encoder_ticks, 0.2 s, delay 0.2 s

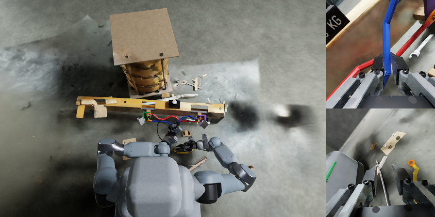R joints -56 39 -17 69 50 0 -73, 250 -152 177, -6 95 -29, 74 -16 -66, 28. L joints 25 -71 64 -101 -42 31 -54, 433 -160 281, 79 -42 -45, -61 -65 -46, 13. Camera 57 -22 1546, 36 -2 -93, -2 -100 1
1406,2488,1852,2830,2613,2044,1219,28,2333,1244,2780,899,1573,2399,1428,13

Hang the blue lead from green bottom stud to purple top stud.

1406,2488,1852,2830,2613,2044,1219,27,2304,1240,2794,912,1547,2385,1429,0
